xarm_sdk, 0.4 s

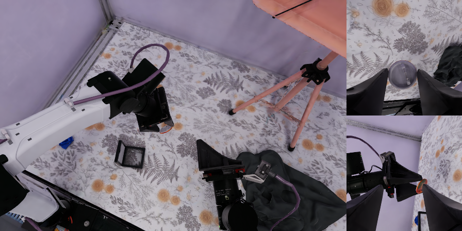R 321 -14 197, 87 49 1, 14 -22 -97, 59. L 353 122 131, 31 -26 -92, 56 -73 39, 42. Camera 152 1 760, 35 16 -92, 41 -91 0
right.set_servo_cartesian([320.8, -14.5, 197.3, -89.4, -15.2, -61.0])
right.set_gripper_position(595)
left.set_servo_cartesian([352.8, 122.3, 130.7, 156.8, -4.7, 39.2])
left.set_gripper_position(422)

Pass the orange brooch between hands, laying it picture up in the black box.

right.set_servo_cartesian([334.2, 16.6, 206.5, -86.9, -15.0, -63.2])
right.set_gripper_position(589)
left.set_servo_cartesian([346.8, 95.0, 180.1, 156.8, 30.9, 55.2])
left.set_gripper_position(320)
